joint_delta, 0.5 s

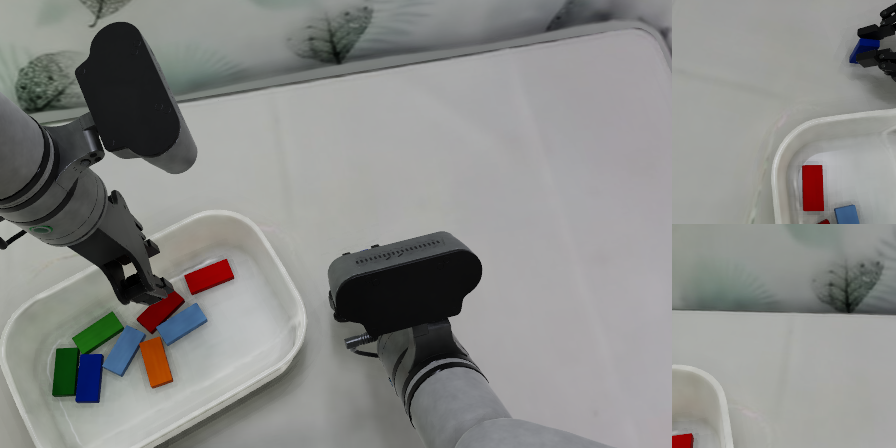R joints 43 117 -158 -77 -15 64 96, 425 -29 42, 75 14 -65, 17 -98 -1, 20. L joints -57 -95 108 54 115 83 -133, 418 151 102, 6 -20 -98, -96 -28 0, 30. Camera 139 33 747, 42 -5 -91, -13 -99 0

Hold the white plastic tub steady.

R513439518329551545444501 L500500500500500500500501
